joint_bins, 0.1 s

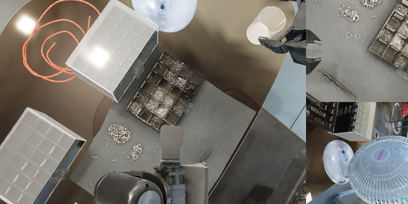R joints 81 -23 -23 -136 -26 4 5, 196 -349 235, 82 10 -56, 14 -99 4, 105. L joints -11 30 -56 -114 80 89 53, 175 70 83, 4 -10 -99, -86 -51 2, 21. Camera 234 52 976, 9 -13 -99, -84 -55 0

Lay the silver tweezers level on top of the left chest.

128 128 128 128 128 128 128 255 117 121 110 135 130 128 129 49
